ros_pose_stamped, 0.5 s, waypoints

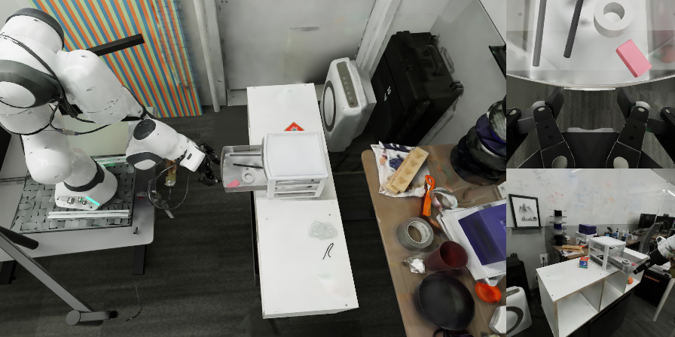R 463 1 367, 53 -1 -85, 0 -100 1, 65. Camera 559 -516 1403, 2 45 -89, 100 -6 -1
pose: {position: {x: 0.4628, y: 0.0012, z: 0.3673}, orientation: {x: 0.962, y: 0.001, z: 0.273, w: 0.004}}
gripper: {position: 0.0653}

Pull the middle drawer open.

pose: {position: {x: 0.4649, y: 0.0008, z: 0.3681}, orientation: {x: 0.961, y: -0.001, z: 0.276, w: 0.000}}
gripper: {position: 0.0658}
